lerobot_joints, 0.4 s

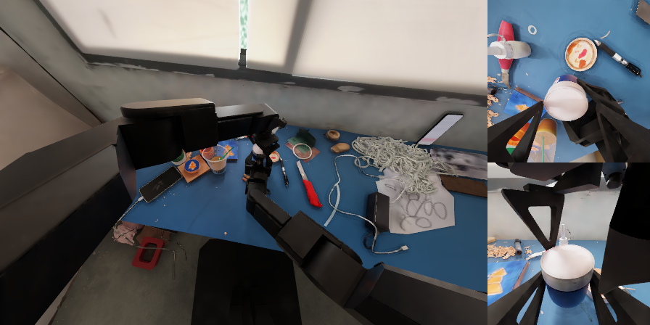R joints -10 -3 42 -61 -25 -46 -25, 583 -55 63, 99 -15 -4, -15 -99 1, 60. L joints 61 -1 -92 57 68 4 -73, 583 -56 100, 0 -1 -100, -82 -57 1, 80. Torso joints 0. Base. Camera 216 24 614, 51 -2 -86, -1 -100 1
{"right_j1.pos": -10.4, "right_j2.pos": -3.1, "right_j3.pos": 42.1, "right_j4.pos": -60.9, "right_j5.pos": -25.1, "right_j6.pos": -45.8, "right_j7.pos": -25.2, "right_grip.pos": 60, "left_j1.pos": 60.9, "left_j2.pos": -1.1, "left_j3.pos": -91.5, "left_j4.pos": 57.1, "left_j5.pos": 67.8, "left_j6.pos": 4.3, "left_j7.pos": -72.6, "left_grip.pos": 80, "t1.pos": 0.0, "forward.pos": 0.0, "left.pos": 0.0, "turn_left.pos": 0.0}

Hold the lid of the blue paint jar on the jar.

{"right_j1.pos": -10.4, "right_j2.pos": -2.9, "right_j3.pos": 41.8, "right_j4.pos": -60.8, "right_j5.pos": -25.5, "right_j6.pos": -45.0, "right_j7.pos": -26.7, "right_grip.pos": 20, "left_j1.pos": 61.0, "left_j2.pos": -1.1, "left_j3.pos": -91.8, "left_j4.pos": 56.6, "left_j5.pos": 67.7, "left_j6.pos": 3.8, "left_j7.pos": -72.4, "left_grip.pos": 39, "t1.pos": 0.0, "forward.pos": 0.0, "left.pos": 0.0, "turn_left.pos": 0.0}
